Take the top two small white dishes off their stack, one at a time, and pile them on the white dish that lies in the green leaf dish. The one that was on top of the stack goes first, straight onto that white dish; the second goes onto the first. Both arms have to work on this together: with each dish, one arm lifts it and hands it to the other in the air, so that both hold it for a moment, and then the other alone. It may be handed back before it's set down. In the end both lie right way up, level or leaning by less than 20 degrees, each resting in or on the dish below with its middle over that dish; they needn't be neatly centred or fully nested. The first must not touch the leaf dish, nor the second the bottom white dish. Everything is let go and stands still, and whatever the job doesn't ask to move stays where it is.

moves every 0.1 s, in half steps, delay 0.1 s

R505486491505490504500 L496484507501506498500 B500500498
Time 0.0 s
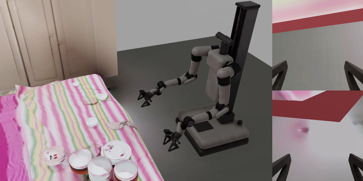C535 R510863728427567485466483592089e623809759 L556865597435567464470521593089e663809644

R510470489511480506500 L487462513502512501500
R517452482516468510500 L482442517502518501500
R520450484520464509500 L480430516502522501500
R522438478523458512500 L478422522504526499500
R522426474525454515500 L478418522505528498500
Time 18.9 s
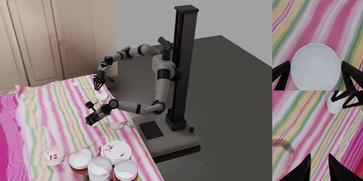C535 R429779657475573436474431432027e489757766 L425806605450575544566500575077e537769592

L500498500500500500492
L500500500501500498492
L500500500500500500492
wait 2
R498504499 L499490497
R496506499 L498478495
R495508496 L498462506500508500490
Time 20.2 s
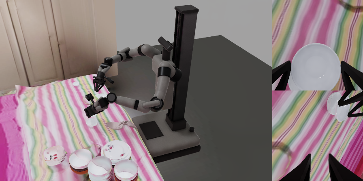C535 R429782655475573436475431432027e488759764 L425793618463575555582499557077e532761593

R494512494 L490466602499540502490
R494510494 L490470598499538502490
R493508496 L492478578499530502490
R495508496 L493484565500524500490
R496504499 L495492532500514500490
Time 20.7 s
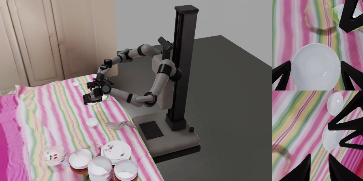C535 R429783653475573436474431432027e487761762 L423788639479575563595499532077e523757598

R497502501 L498498512
R497502503
R497502503 L499502496
R497502503
R497502503
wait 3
R490512492
R482524485
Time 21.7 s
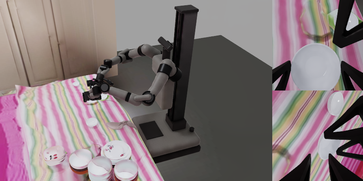C535 R428784653475573436474431432027e487762761 L422787642482574564596500527077e521757601

R489530477
R495524473
R497516478
R499512483
R502504488498496499474
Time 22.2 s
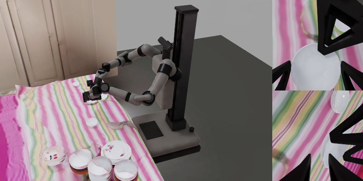C535 R424790649474573437473432432027e485765757 L422787642482574564596500527077e521757601

R504502493498496499474
R504498495498498499487
hold
hold
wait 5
L500500500500500500514
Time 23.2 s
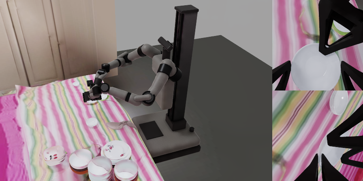C535 R424790648475573436474431432005e485765756 L423787643483575564596499527077e521756601

L500500500500500500513
L500500500500500500510
hold
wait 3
R498502518 L503494484
R496502537 L505486468502498501500
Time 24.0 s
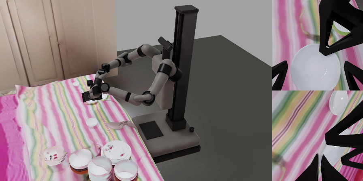C535 R425791648476573436474431432004e486765758 L423787642483575564596500527088e522756600

R504506556 L507486448502494501500
R510506563502502501497 L511492443501492498500
R520514570 L511502438501486498500e527484476
R523516575 L509510431503478499500e532490473
R527518581504500499497 L504520419500468500500
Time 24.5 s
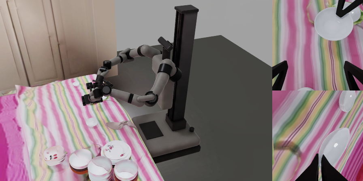C535 R428792663476573436474432432004e492759768 L424785626475574562593500537088e527755595

R531520582 L506528422500464500500
R532522581 L506540432501464498500
R530526578505500498497 L505544442503464499500
R531528570 L503548454502466501500
R529526563 L503552465500470500500
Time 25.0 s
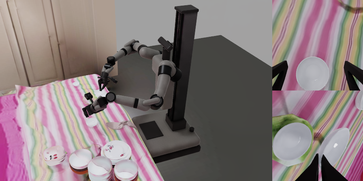C535 R435796680476574437473433431004e500746780 L424793609458575551577500564088e533757591

R524528548 L505548487503476499500
R517530536 L502538501503482499500
R511518517 L499520508502492501500
R508510507 L499506508
R504504499 L499496508
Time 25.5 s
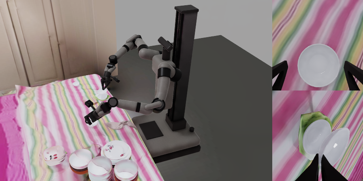C535 R438800689476575438473433431004e504737783 L425803603450575543565500576088e536763591

R504502499 L499496508
R504502499 L499496510
R504502499 L499498510
R504502501 L500498506
hold
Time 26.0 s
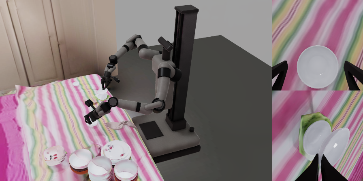C535 R438800689476575438473433430004e504737783 L425802604450575543565500576088e536764591

hold
hold
hold
R499516497501500509497 L499514502
R497532497502500518497 L501526503
R499540497502502513497 L501534503
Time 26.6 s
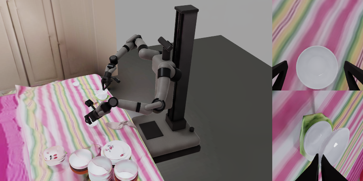C535 R438803688472574438479433429004e505738783 L425803605450575544565500576088e537764591

R499536497499502508497 L501532503
R495522496 L499522502
R497518497 L501520498
R494508500 L501514498
R491502501 L501512496
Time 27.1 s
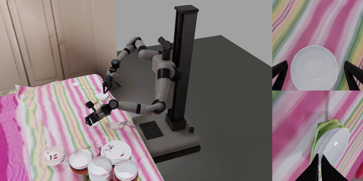C535 R439809688470573438481432429004e505742783 L425806606449574545566500575088e537766591

R490500503 L499510496
R493500502 L499508496
R492500504 L501508496
R492500504 L501508498
R493502502 L501506498
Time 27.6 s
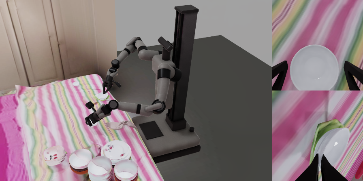C535 R439809688470573438481432429004e505743783 L425807606450574544566500575088e537767592

R494500500 L501504498
hold
hold
hold
R498498499500500500514
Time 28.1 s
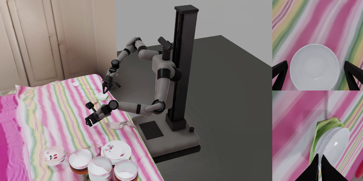C535 R438809688469572438481432430004e504743783 L425808606450574544566500575088e537767592

R499494496500500500507
R503492499500500500506
R505490504
R509482511
R512474515
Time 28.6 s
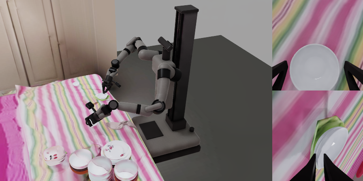C535 R438808689469572438480432430011e505740783 L425808606450574544566500575088e537767592

R512466515500498500506 L500500500500500500480
R512460515501498498506 L500500500500500500480
R504448489501498498511 L500500500500500500489
R500438464499496497508 L500500500500500500492
R492442438497496497509 L501490498500500500492
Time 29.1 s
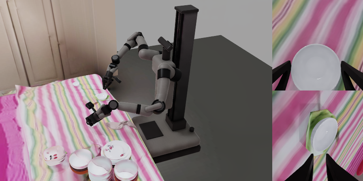C535 R439799690470574439477433430022e505734782 L425808606450574544566500575077e537766591

R483442425497498497505 L501478496500500500492
R481454413496498494500e457558472 L499460508500508500490
R475460411495500496500e450556460 L498448518500518500490
R475458407496498499500 L496438549500530500490
R475456405 L493440571499536502490
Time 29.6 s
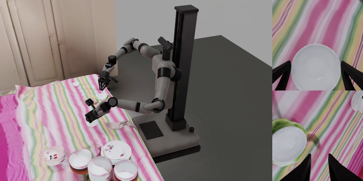C535 R434789670474574438474433431026e497746775 L425800610455575549574500568077e534762592

R476470416496498499500 L492448590502540501490
R480476421497498497500 L490452604502544501490
R488494437 L492462603499542502490
R490500448 L492466599499540502490
R496500473 L494476580502532501490
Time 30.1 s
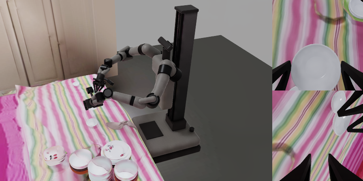C535 R428785654475573436473432432026e488757764 L423791633475575561593500538077e527757596

R499498491 L494482566502526501490
R501496498 L498488537500514500490
L499492515
L501494503
hold
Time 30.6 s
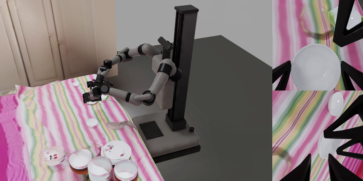C535 R428785652475573436474431432026e486758762 L422789642482574564596500527077e522755600

hold
L501496503
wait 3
R491516490499498497500
R481532481
R483540475
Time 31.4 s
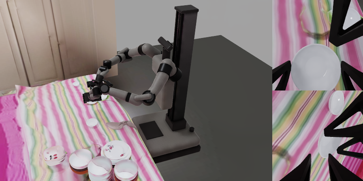C535 R425788652475574437473432432026e486759760 L423789642482575564596500527077e522755600

R494532468
R496522473
R498516480
R501508490497498501474
R502506494498498499474
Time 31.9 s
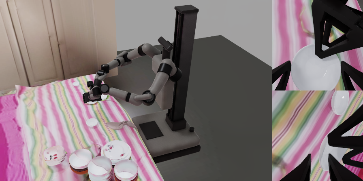C535 R423793647475573437474432431013e484763755 L423789642482575564596500527077e522755600

R504504495498498499487
R503504497498500499495
R503504497498500499495
R504506499499498497495
R504506499
R503504499
R500504500
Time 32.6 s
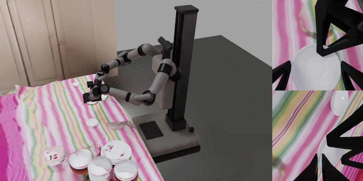C535 R424793647475573436474432432006e484763755 L423789641483575564596499527077e522755600

hold
hold
hold
L499500497500500500514
L499500497500500500513
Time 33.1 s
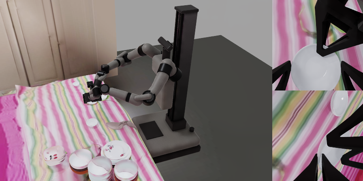C535 R424793646476573436474431432005e484763755 L423789641483575564596499527079e522755600

L500498500500500500510
R501492496
R501492496
R501496498
hold
R499494515 L502494494
R498492531 L502486488
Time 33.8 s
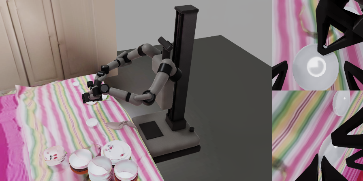C535 R424794647477573436473432432004e485763757 L423788641482575564596499527088e522754599

R505498553 L505480480
R508498564 L506478477
R519506574502502501497 L510478472
R524510578 L510476472
R527508583504500499497 L509474467
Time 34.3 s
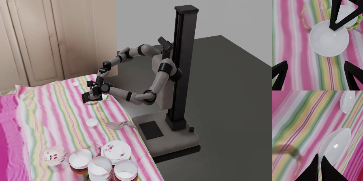C535 R428794661477573436473432432004e490756767 L424784636482575564596499528088e523752598

R528508584 L510474465e513470486
R529510582 L510476465e515466486
R530514580 L508478463
R530518574504502499497 L509484467
R530520567 L510486472
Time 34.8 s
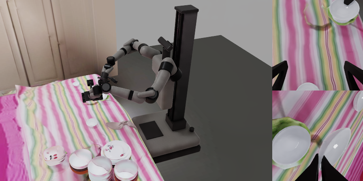C535 R435796680477574437473433431004e500743779 L426778628482575564596500527088e526746595

R524522548 L507488475
R517526537 L505488479e511476493
R513518519 L504492489e508480494
R510508508 L501496492
R502500501
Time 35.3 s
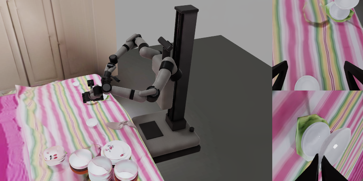C535 R438799687476575438472434430004e504735782 L427775625483575564596499526088e527743594

L501504498
L501504498
hold
hold
hold
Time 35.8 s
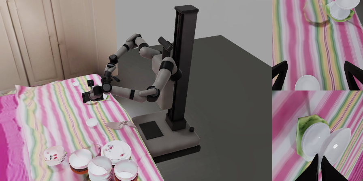C535 R439799687476575438473434430004e504736782 L427775625483575564596499527088e527743594

R496518501504500512497
R490534499507500523497
R494542498504500518497
R498542499501500509497
R496530499
R496520501
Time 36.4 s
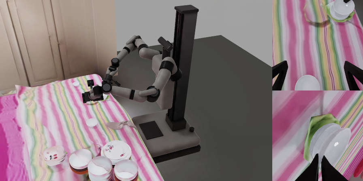C535 R438807687468573440483433427004e504739782 L427775624482575564596499527088e527743594

R493510502
R493506502
R495504502
R495502502e499494497
R495502502
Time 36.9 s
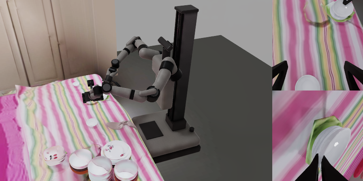C535 R438809687468573440482433428004e504741782 L427775624482575564596499527088e527743594

R493498502
R496502501
hold
hold
hold
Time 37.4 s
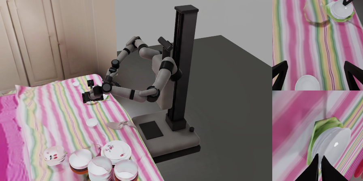C535 R438808687468573440482433428004e504740782 L427775624483575564596499527088e527743594

hold
hold
hold
hold
R501498498500500500514
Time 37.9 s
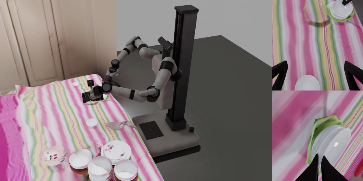C535 R437808687467573440482433428004e504740782 L427775624483575564596499527088e527743594

R499494497500500500507
R502490501500500500506
R507492504
R511484510
R514478515
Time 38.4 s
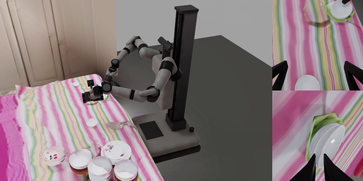C535 R437807688467574441482434427012e504737782 L427775624483575564596499527088e527743594

R515466518499500496513
R517462518497498490513
R518448521496498486540
R514440528496500486540
R508440526498500489540
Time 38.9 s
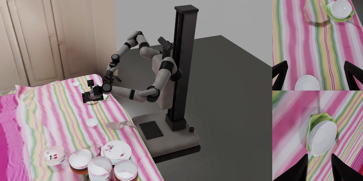C535 R441798693473574439477433429045e508728782 L427775624483575564596499527088e527743594

R505450523499500491536
R505474510500500494524
R502490505501500498510
R504498499
R504498499
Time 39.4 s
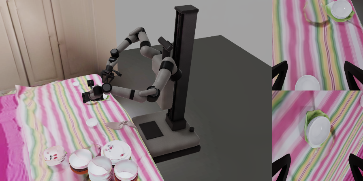C535 R441791696476576439473435430089e511721782 L427775624483575564596499527088e527743594

R504498499
R504498499
R504500499
R503500499
hold
hold
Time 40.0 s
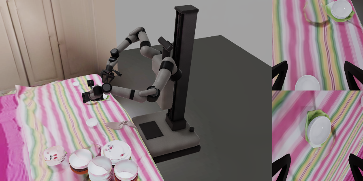C535 R442791697476576439472435429089e511720782 L427775624483575564596499527088e527743594

hold
hold
hold
hold
hold
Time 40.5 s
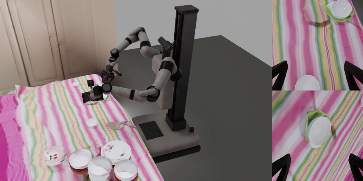C535 R442791697477576439472435429089e511720782 L427775624483575564596499527088e527743594

hold
hold
hold
hold
hold
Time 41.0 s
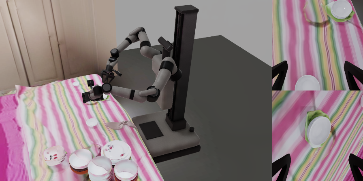C535 R442791697476576439472435429089e511720782 L427775624483575564596499527088e527743594

done
